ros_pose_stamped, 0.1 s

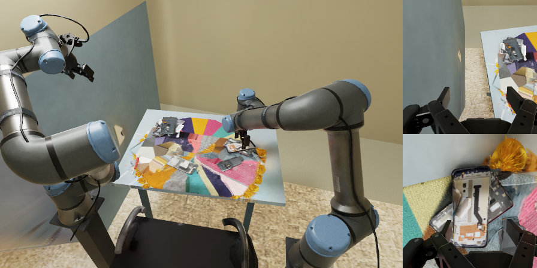R 542 -156 46, 0 0 -100, -85 -52 0, 85. L 376 542 435, 48 2 -88, -1 -100 -3, 87. Camera -461 -185 971, 73 18 -66, 23 -97 0
right_pose: {position: {x: 0.5422, y: -0.1560, z: 0.0456}, orientation: {x: -0.872, y: 0.490, z: 0.003, w: 0.000}}
right_gripper: {position: 0.0846}
left_pose: {position: {x: 0.3756, y: 0.5423, z: 0.4349}, orientation: {x: -0.969, y: 0.009, z: -0.246, w: 0.012}}
left_gripper: {position: 0.0870}

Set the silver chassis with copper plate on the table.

right_pose: {position: {x: 0.5604, y: -0.1608, z: 0.0251}, orientation: {x: -0.866, y: 0.501, z: 0.003, w: -0.001}}
right_gripper: {position: 0.0876}
left_gripper: {position: 0.0876}
